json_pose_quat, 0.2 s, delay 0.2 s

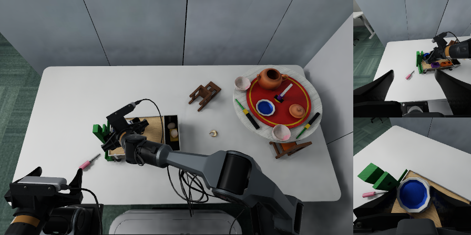R 285 193 110, 54 37 -75, 56 -83 -1, 78. L 107 303 266, 84 -2 -54, -5 -100 -4, 100. Camera 2 12 837, 41 -2 -91, -1 -100 1
{"right": {"position": [0.285, 0.193, 0.110], "rotation": [0.107, -0.896, -0.274, -0.333], "gripper": 0.078}, "left": {"position": [0.107, 0.303, 0.266], "rotation": [0.005, -0.876, 0.029, -0.482], "gripper": 0.100}}

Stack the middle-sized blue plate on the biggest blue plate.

{"right": {"position": [0.289, 0.190, 0.101], "rotation": [0.097, -0.898, -0.273, -0.332], "gripper": 0.093}}
